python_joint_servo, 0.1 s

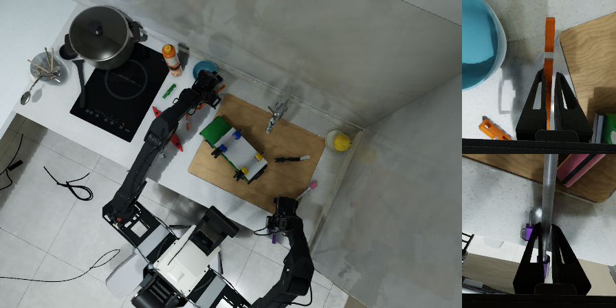R joints 31 102 -78 41 -14 -4, 317 -184 39, -3 -1 -100, 53 -85 -1, 9. L joints 6 118 -120 32 -6 9, 564 370 71, 49 -3 -87, -10 -99 -3, 8. Camera 237 8 1458, 12 10 -99, 65 -76 1
right.servo_j([0.534, 1.775, -1.366, 0.718, -0.243, -0.068])
right.gripper.move(0.009)
left.servo_j([0.113, 2.058, -2.096, 0.556, -0.106, 0.163])
left.gripper.move(0.008)

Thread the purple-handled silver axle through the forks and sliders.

right.servo_j([0.631, 1.797, -1.375, 0.721, -0.289, -0.144])
right.gripper.move(0.000)
left.gripper.move(0.000)
